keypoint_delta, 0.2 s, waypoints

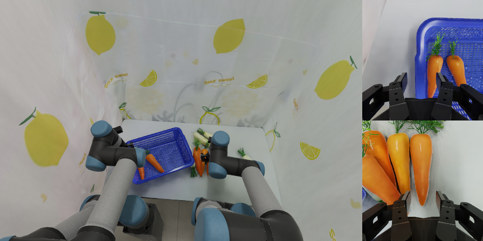R 186 1012 406, 0 100 0, 97 0 -23, 41. L -276 948 428, 13 99 5, 93 -14 34, 48. Camera 1089, 2 82 57, 100 -2 0

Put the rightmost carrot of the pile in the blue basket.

R501520501503500499495500501 L502515501499500497498499498
